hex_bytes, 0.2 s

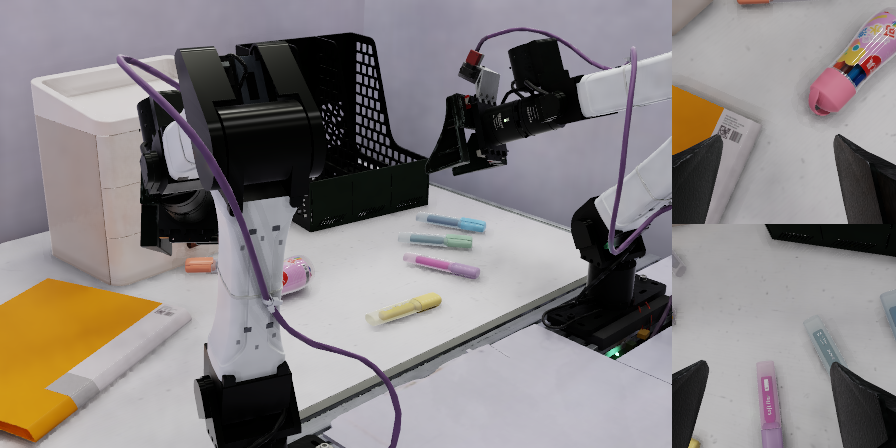R 168 427 1320, -80 39 45, 58 30 76, 82. L -176 456 1077, 0 55 84, 100 -2 1, 77. Camera 580, 0 37 93, 100 0 0

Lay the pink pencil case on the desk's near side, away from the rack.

80080080080080080000083C89E8E76BD74991F12B
